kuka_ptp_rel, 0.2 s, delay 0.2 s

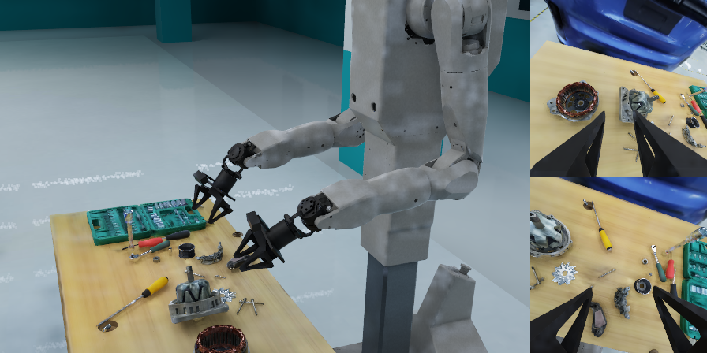R joints 2 -9 13 91 4 -47 6, 579 -154 185, 63 10 -77, 30 -94 13, 89. L joints -8 2 6 -95 16 33 8, 583 251 225, 82 -16 -55, 1 -95 30, 41. Torso joints -67. Base. Camera 967 1519 926, -31 -89 -34, -94 33 0

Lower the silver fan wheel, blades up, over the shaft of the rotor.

R: PTP_REL {A1 -1.61, A2 0.03, A3 2.72, A4 -2.33, A5 0.33, A6 -1.48, A7 1.39}
L: PTP_REL {A1 -0.41, A2 -0.74, A3 1.02, A4 0.89, A5 3.37, A6 -0.68, A7 0.97}
L: GRIP(41.9)
